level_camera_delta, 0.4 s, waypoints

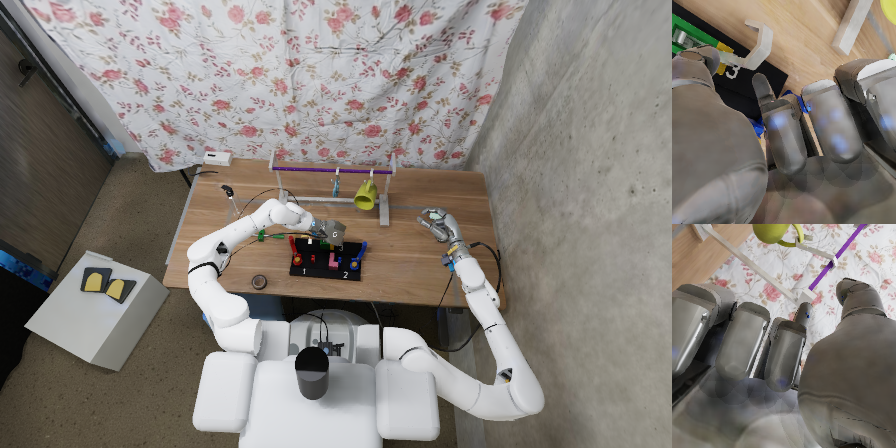R 306 1072 667, -84 29 46, -53 -30 -79, 28, tips -62 -142 236, -58 -178 236, -29 -143 139, -8 -144 135, 11 -149 126. L -14 1304 710, -1 80 60, 100 7 -7, 32, tips -65 146 221, -65 190 223, -33 154 124, -12 156 120, 8 162 113. Camera 1420, 0 86 51, 100 0 0

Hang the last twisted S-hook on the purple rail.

R500499500500500500502t500499500i501501500r500500500 L500508504500500500468t507512496i506485496r500500500
